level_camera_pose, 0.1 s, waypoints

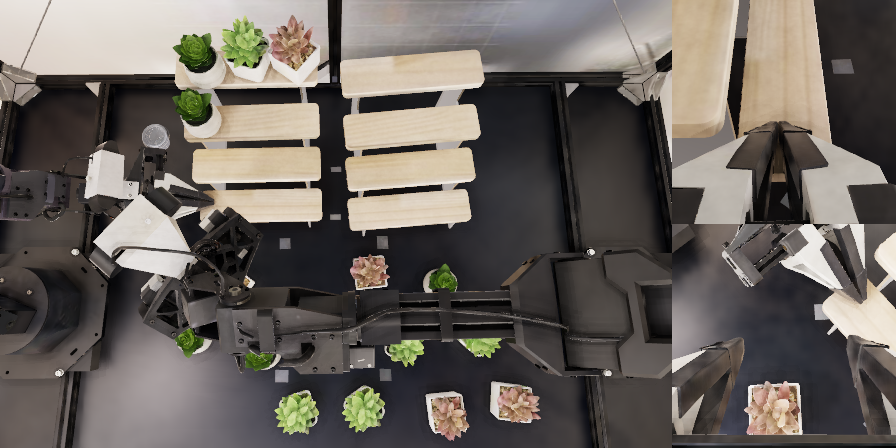R -191 532 84, -51 75 41, 63 0 77, 57. L -209 647 175, 92 38 3, 3 1 -100, 0. Camera 713, 0 98 21, 100 0 0
R452633271449575541563500577057 L448662294592538503503501400000

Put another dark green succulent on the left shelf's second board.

R450646249450580533555500584058 L447664292592540502503499400000
